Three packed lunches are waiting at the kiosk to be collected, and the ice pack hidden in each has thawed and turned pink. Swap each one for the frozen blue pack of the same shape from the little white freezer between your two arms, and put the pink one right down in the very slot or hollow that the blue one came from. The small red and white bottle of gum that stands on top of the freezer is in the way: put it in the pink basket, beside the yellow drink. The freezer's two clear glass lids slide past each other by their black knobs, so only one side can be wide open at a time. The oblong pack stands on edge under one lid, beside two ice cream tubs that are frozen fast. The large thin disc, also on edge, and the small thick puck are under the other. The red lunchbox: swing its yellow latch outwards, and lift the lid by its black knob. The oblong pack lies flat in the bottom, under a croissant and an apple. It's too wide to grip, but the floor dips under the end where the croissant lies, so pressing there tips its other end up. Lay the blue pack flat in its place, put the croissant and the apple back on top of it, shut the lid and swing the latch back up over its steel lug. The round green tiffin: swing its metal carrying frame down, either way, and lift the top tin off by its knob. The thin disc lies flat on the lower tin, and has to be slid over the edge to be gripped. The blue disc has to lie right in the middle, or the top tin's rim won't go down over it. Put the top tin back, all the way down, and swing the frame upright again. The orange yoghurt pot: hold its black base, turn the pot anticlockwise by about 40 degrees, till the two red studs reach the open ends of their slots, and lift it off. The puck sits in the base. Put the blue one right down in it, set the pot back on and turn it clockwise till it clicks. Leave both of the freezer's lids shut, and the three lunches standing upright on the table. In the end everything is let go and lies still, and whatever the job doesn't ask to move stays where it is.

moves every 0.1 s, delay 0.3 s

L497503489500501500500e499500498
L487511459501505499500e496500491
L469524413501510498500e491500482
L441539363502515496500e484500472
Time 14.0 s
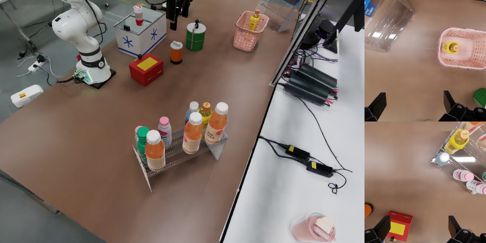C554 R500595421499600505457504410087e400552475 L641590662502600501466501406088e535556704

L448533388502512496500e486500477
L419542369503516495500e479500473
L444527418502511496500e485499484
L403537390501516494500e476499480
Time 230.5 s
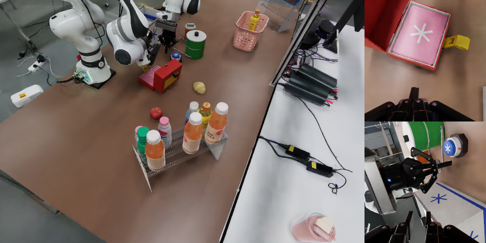C554 R462661503523529593463591481022e385549487 L482694519482592466407495536001e521592650

R505540467497502501500 L482511475498515500500
R504544466497502502500 L481513472498515501500
R502548464496502502500 L481513470498516501500
R500553460495502501500 L479513465497519501500
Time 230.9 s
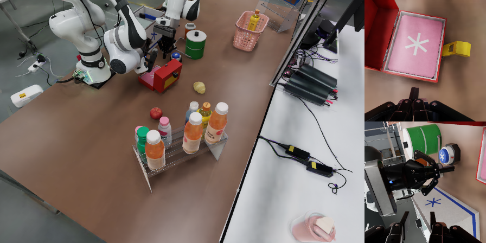C554 R461667496525529592467592480033e389550480 L479698510479591465412498548001e519604645

R501545466497502502500 L481510472497515501500
R500547465497502502500 L484507482498510502500
R499550464496502501500 L487504491499506503500
R498553462495502501500 L490498498501505503500
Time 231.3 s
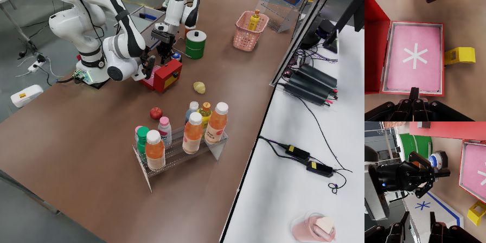C554 R459674491527533591470592476033e393551474 L477702503476591466419501559001e515614641

R499547467497502502500 L490493501501504502500
R499545470498502503500 L489492502501504502500
R500543472498502503500 L489493503501504502500
R500541474497501503500 L491497503501503502500
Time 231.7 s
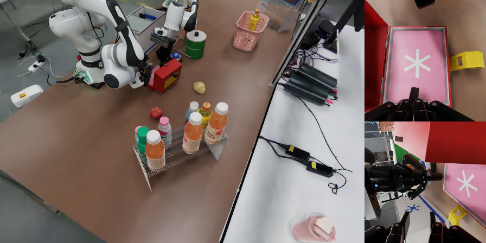C554 R457684483529536589473592472033e397554466 L476705499475590465421502561001e511623639

R499539476497501503500 L495500503
R499536478498501503500 L497501502
R499534480498502504500 L499502501
R499532481499502504500
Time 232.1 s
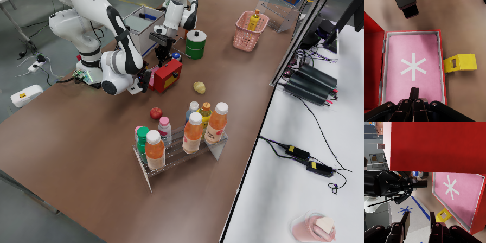C554 R456689478531537588475592470033e399556460 L474703500473590467423501564001e510623639

R499532482499501504500
R499531483498501504500
R499532483498501504500
R499530485499501505500
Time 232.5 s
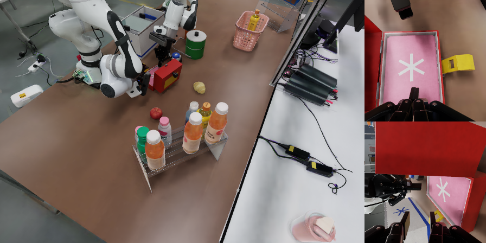C554 R456692476532538587476592469033e401557458 L473703500472590467423500564001e510623639

R499527487499501505500
R500525488500501505500
R500525488499501505500
R500524488499501505500
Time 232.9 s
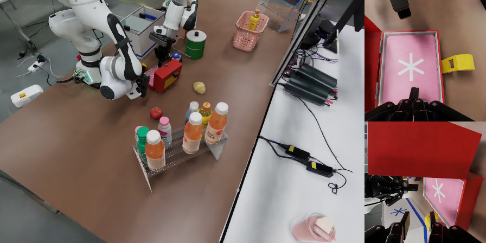C554 R455694474532538587477592468033e401558456 L473703500472590467423499564001e510623639

R500524489500501505500
R500521492501501505500
R499517497502501505500
R498512502503501504500
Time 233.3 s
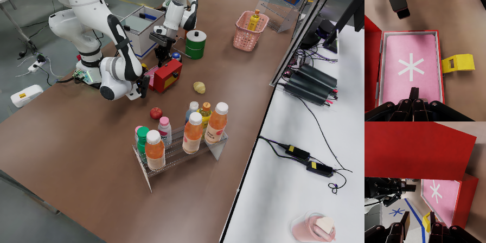C554 R456696472532541586477591466033e402559455 L473703500472590467423499564001e510623639

R498507505502501503500
R499502505
R500498503
R501496501
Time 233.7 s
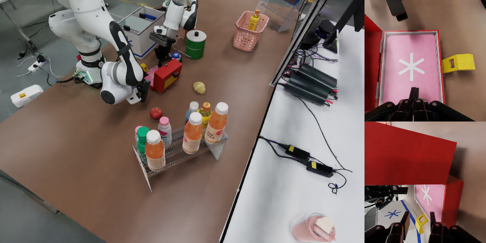C554 R455701471531540586473591468033e404562451 L473703500472590467423499564001e510623639

R501496500
R501496500
R500496500
R500496500
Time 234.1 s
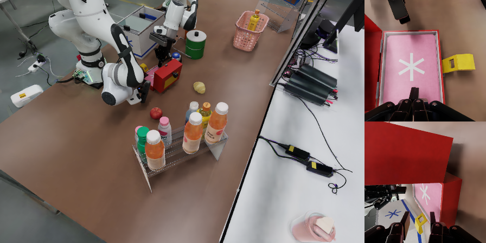C554 R455701471531540586472591468033e405563450 L473703500472590467423499564001e510623639

R500496500
R500496501
R499497502
R499498503
R498499503
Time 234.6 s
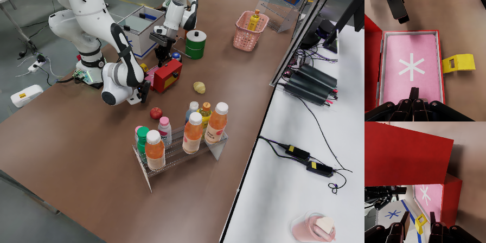C554 R456701471531540586473591468033e404562450 L473703500472590467423499564001e510623639

R499500502
hold
hold
hold
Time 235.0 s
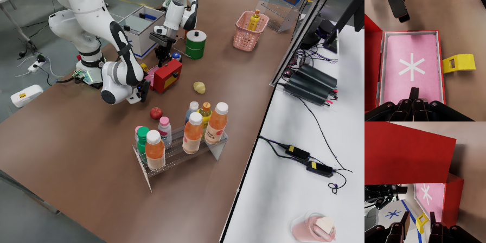C554 R455700471531540586473590467033e404562451 L473703500472590467423500564001e510623639

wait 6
L500505499
L500510498
L500516498
L500520497
L500521496
L500519494
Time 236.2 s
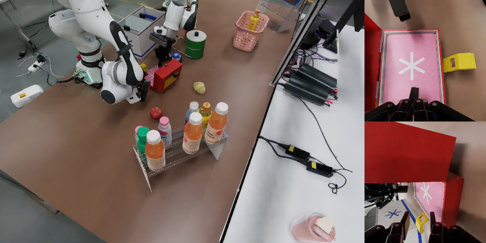C554 R455700472531541586472590467033e404561451 L473705500472590467423500564001e510624639

L500515494
L501512493
L501509494
L501509494
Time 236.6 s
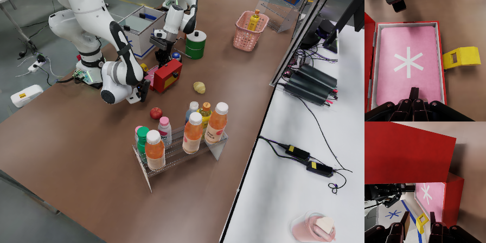C554 R455700471531540586472590467033e404561451 L473710501472591468424499565001e509627639

L501511495
L501512496
L501511496
L501510496
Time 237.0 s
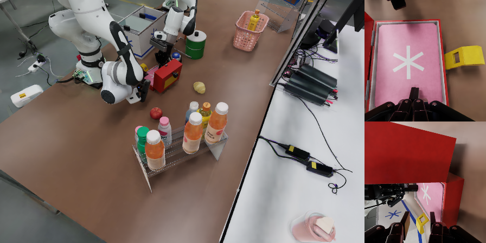C554 R455700471532540586472590468033e404561451 L473712500472590468424500565001e508629639

L501507496
L501506496
L501505497
L501505497
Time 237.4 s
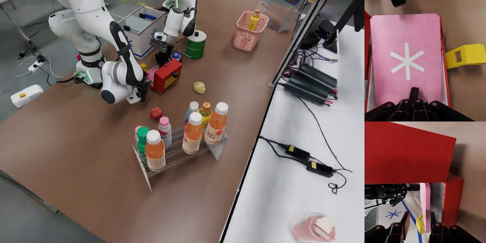C554 R455700471532540586472590468033e404561451 L473713500472590468424500565001e508631639

L501505497
L501503498
L500504499
L500504501
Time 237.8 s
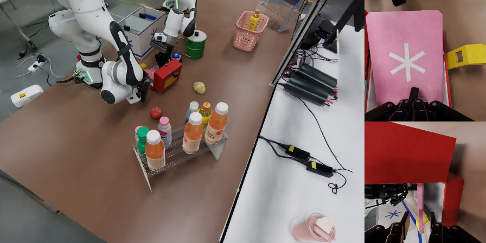C554 R455700471532540586472590468033e404561451 L473714500472590467423500564001e507631639

L500504501
L500504502
L500504502
L500504502
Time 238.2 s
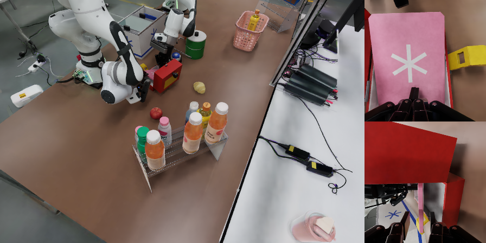C554 R455700471532541586472590467033e404561451 L474713499472590466423500564000e506633639

L500504502
L500504502
L500504502
R503504504501499500500 L500504502
R505506508 L500504502
R507509513 L500504502
R508511516 L500504502
R507511517 L499504502
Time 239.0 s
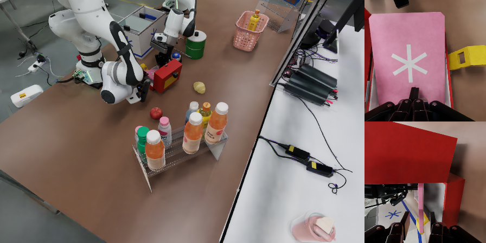C554 R456700472532540586473591468033e404562451 L474713499472590466423500564000e506633639

R505510516 L499504502
R503508514 L499504502
R502507513 L499504502
R501506512 L499504502
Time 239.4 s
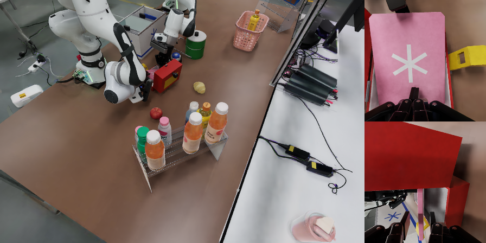C554 R458702475531540586473591468033e406563451 L474713499472590466423500564000e506633639

R501506513 L499504503
R500506512 L500504503
R499505510 L500504503
R498504507 L500504503
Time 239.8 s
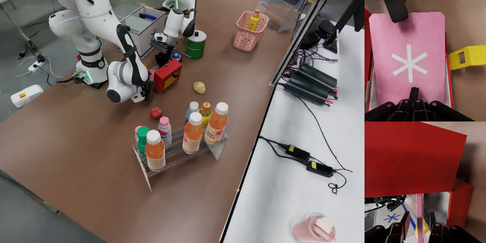C554 R460703478531540586473591468033e408564450 L474713499472590466423500564000e506633639

R497503506 L500504503
R498502505 L499504503
R498502505 L500504503
R499501504 L500504503
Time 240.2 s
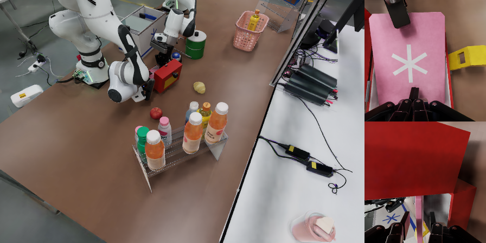C554 R460704479531540586473591468033e408564450 L474713499472590466423500564000e506633639

R499501502 L499504503
L500504503
L499504503
L499504503
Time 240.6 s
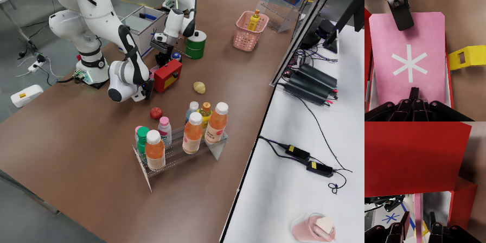C554 R459705480531540586473591468033e409564450 L474713499472590466423500564000e506633639

L500504503
L500504503
L499504503
R500500499500500499466 L499504503
R500500499500500499466 L500504503
R500500499501500500468 L500504503
R500500499501500500485 L500504503
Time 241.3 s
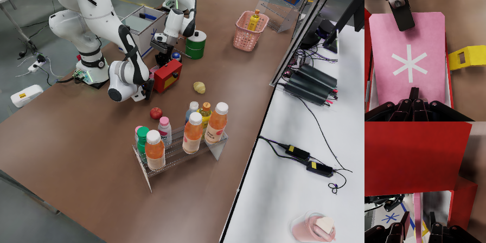C554 R459705480531540586473591468031e409564450 L474713499472590466423500564000e506633639

R500500499501500500491 L499504503
R500500499501500500491 L499504503
R500500499501500500491 L499504503
L499504503
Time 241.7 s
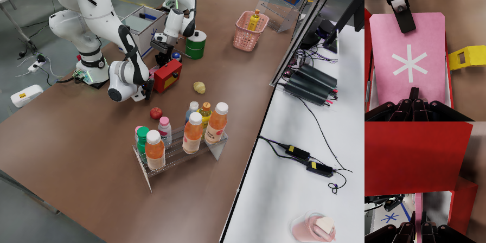C554 R459705480531540587473591468009e409564450 L474713499472590466423500564000e506633639

L499504503
L499504503
L499504503
R499493499 L499489503
R499486498 L499474503
R498480497 L499460503
R495458494 L499439503501500500514
R493437491 L500423505501500500506
R489418488 L501414509503500500513
R488430490497499501491 L502434513504499500500
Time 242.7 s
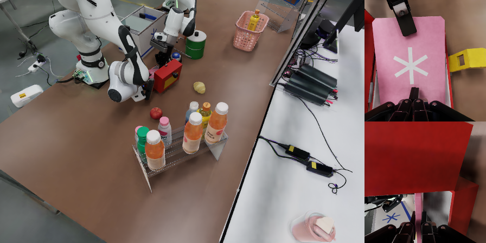C554 R459704480531538587474591469009e408563451 L473710497472590465423501564001e506632639

R484428493495499502491 L502436515504499500508
R480428497495499502491 L501437514504499500509
R478422499496499503491 L501430514504499500509
R479440500496499503491 L501435513504498500517
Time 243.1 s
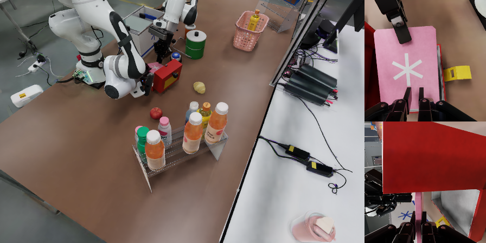C554 R461686475533536587475593471009e399556460 L473688496472589464424502565015e507621639

R481460502496499503491 L502445512503498499508
R483480506497499503491 L502458510503497500508
R485491508498499503491 L502469509503497500500
R486494507499499503491 L502475508503497500500
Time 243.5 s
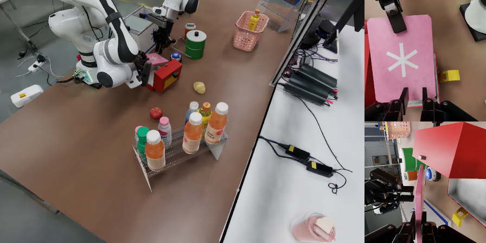C554 R459670473533537587475592471009e391551472 L473674497471589465424501566029e508615640

R488494506499499503491 L502477507503497500500
R490492504 L501477507502498500500
R494492502 L500476506502498500500
R497493500 L500476506
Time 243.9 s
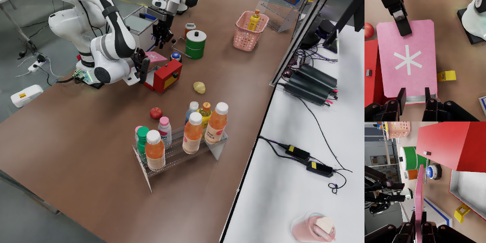C554 R457668474532537587474592470009e388550476 L473667497471589466424501565032e507612641

R499495500 L500477507502498500500
R500498500 L500479506
L500483507
L500485507
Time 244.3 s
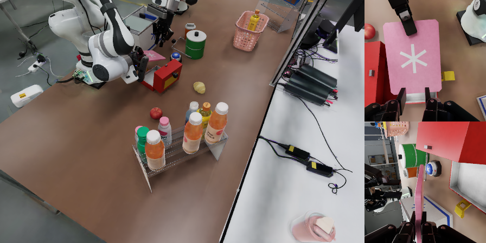C554 R455667475531539587473591469009e386550478 L473664497471589466424501565032e506612641

R501502499 L500486507
R501502499 L500486507
R501502499 L501486507
R501502499 L501487507
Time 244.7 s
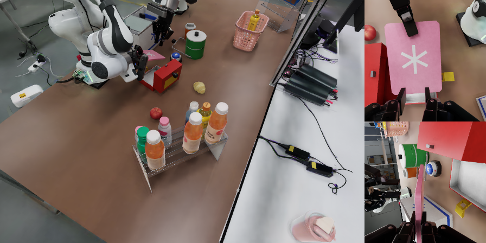C554 R455666475531540586473591468009e385549480 L473663497471589465424500565032e506611641

R501502499 L502490506
R501502499 L502496504
R501502499 L502502503
R501502499 L501505502
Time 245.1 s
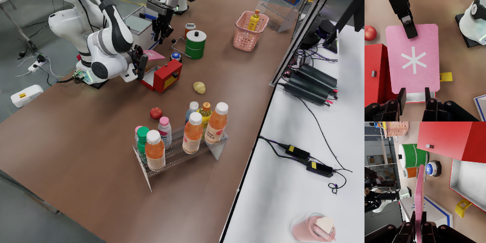C554 R455666475531540586473591468009e385549480 L473659498471590466423500564032e506610641

R501502499 L501505501
R501502498 L500502500
R502501498
R502501498 L500497498
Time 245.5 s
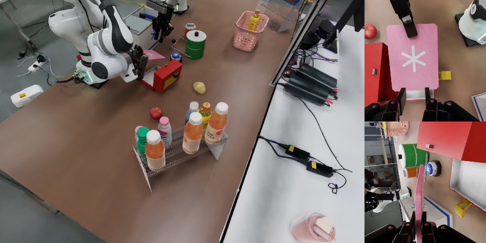C554 R455666475531540586473591468009e385549480 L473659499472590467423499564032e507609641

R502500498 L500498498
R502500498 L500499498
hold
hold
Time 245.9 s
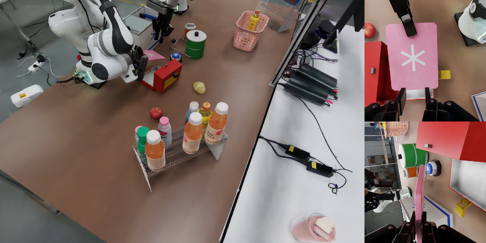C554 R455667475531539587472591469009e385549479 L473659499472590467423499564032e507608641

hold
hold
hold
L498500509501495500500
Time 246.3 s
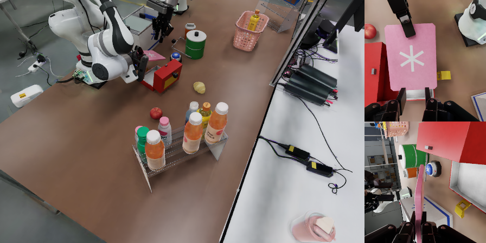C554 R455666474531539587473591469009e386549479 L473659499472590467423499564032e507608641

L498501514501493500500
L496501529503488499500
L498500534504489498500
L498499545506486498500
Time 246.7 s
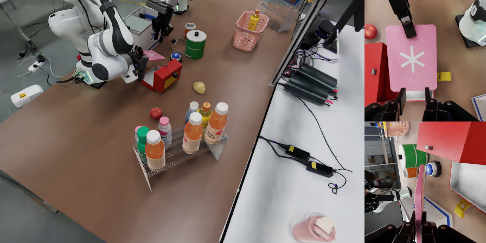C554 R455666474531539587473591469009e386549479 L473659499471589466421499562032e508606642

L498499551506483498500
L499500545505484498500
R501492513495499502491 L501501545505485497500
R502485526491498505491 L503501542504485497500
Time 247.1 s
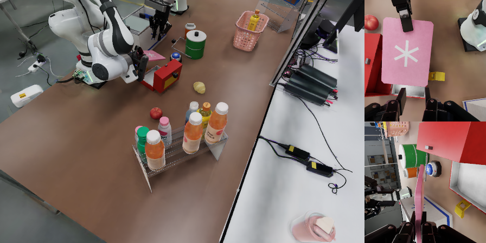C554 R455666474531539587473591469009e386549479 L469659507475590465413495549032e514593648

R502478538487497508491 L503500540504484497500
R501478536487499508491 L505499530502487497500
R500475539484500508491 L504497530502487498500
R499475540483502507491 L503495531502486498500
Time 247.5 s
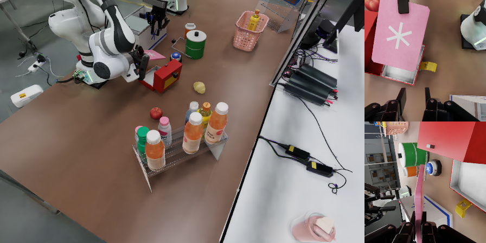C554 R456666477528541587472590467009e385549482 L467660518479592466407492536032e516583654

R500474543482503508491 L501495534503484499500
R501479535485504505491 L502494526502488499500
R500478536485504505491 L501493527502487499500
R499477538485504505491 L500492529502486499500
